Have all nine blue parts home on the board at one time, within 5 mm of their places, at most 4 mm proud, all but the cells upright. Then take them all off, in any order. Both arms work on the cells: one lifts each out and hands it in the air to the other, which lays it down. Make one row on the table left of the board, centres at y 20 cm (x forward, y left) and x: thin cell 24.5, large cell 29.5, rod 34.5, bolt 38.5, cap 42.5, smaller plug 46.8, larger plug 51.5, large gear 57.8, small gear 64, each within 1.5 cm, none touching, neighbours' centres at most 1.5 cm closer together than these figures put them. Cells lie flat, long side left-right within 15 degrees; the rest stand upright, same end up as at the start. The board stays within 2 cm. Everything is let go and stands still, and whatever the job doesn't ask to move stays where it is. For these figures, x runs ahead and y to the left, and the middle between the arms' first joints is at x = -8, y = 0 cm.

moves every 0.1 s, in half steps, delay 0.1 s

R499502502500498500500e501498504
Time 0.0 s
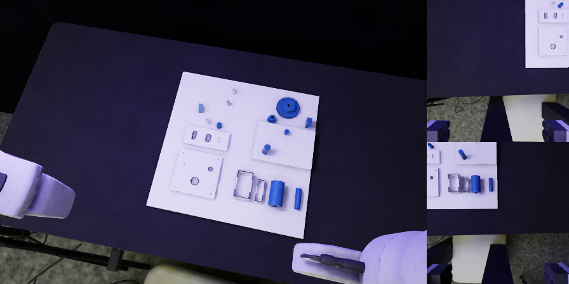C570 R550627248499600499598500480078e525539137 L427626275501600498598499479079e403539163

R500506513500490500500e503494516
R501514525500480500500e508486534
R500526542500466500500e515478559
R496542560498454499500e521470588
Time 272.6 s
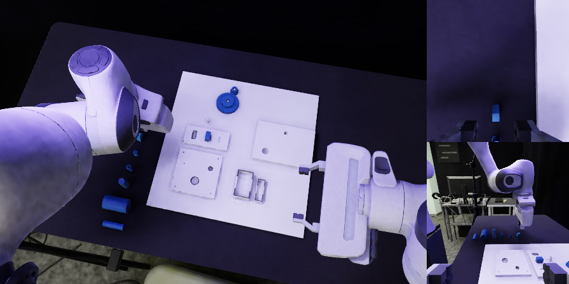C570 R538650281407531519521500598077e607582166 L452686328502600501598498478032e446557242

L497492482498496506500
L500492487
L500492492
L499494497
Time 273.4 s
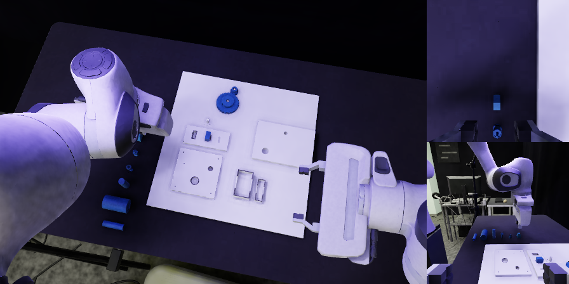C570 R538650281407531519521500598077e607582166 L452685326500600500598500480032e446556240

L499504502
L499504502
L499504502
L501504503
L499504502
L501504503
L499504502
L501504503
L499504502
L499504502
L499504502
L499504502
L499502504
L499502504
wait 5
L501500504
L524504510e516510501
L583514517500498500500e556536494
L663524521e608568481
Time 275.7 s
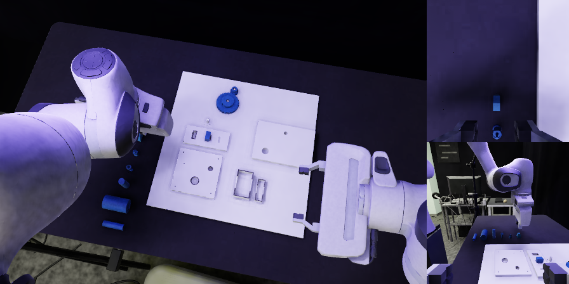C570 R538650281407531519521500598077e607582166 L453685326500600500598500480032e447557239

L739532514e652600457
L698530509e632590459
L702532498505502506500e629596448
L652524495e598580455
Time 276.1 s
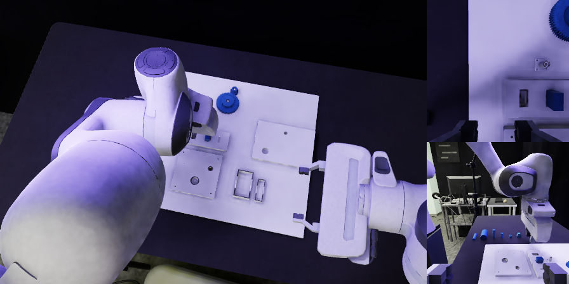C570 R538650281407531519521500598077e607582166 L482688326501600498598499479032e461565236

L592510501e560554468
L543498509
L511492512
L499486510499494496500
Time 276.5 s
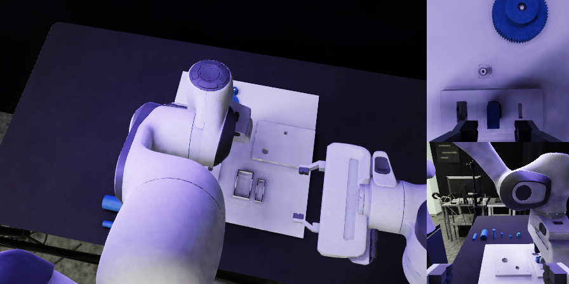C570 R538650281407531519521500598077e607582166 L497692325498600500597502477032e471574231

L501486504500494494500
L506488502500496494500
L507490498
L508492496
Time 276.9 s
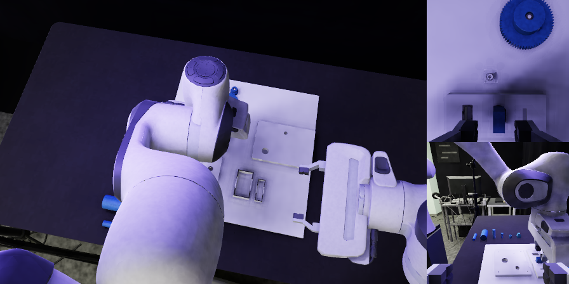C570 R538650281407531519521500598077e607582166 L496691326499600500598501480032e471574231

L506494495
L504496495
L499498496
L497500497
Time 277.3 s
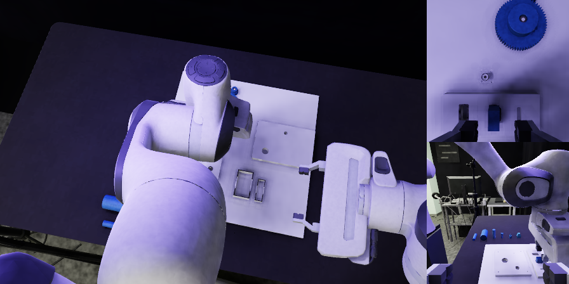C570 R538650281407531519521500598077e607582166 L497690326500600500598500480032e471574231

L494502498
L494502498
L494502498
L497502497
L497502497
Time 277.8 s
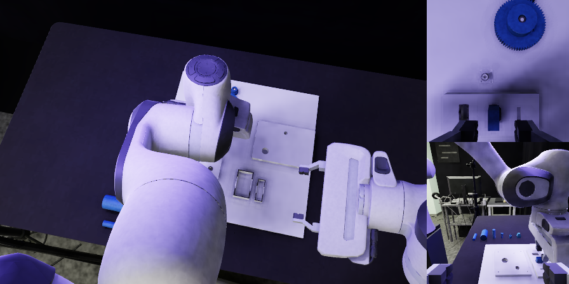C570 R538650281407531519521500598077e607582166 L497690326500600500598500479032e472574231

hold
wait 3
L502510501
L500520500
L500526500
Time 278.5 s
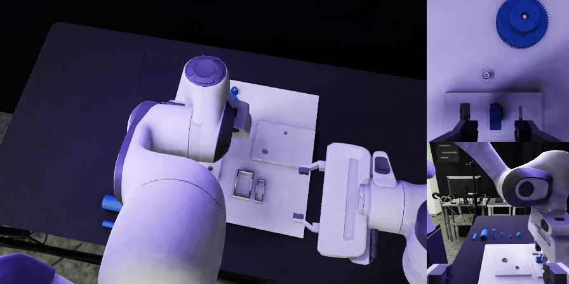C570 R538650281407531519521500598077e607582166 L497690326500600500598500480032e472574231

L501530503
L500532506
L501532511
L500532513
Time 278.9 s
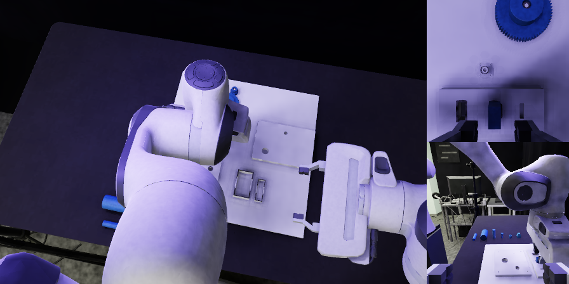C570 R538650281407531519521500598077e607582166 L496693324500600499598500480032e472575231

L502528513
L503522516
L503518516
L505514516
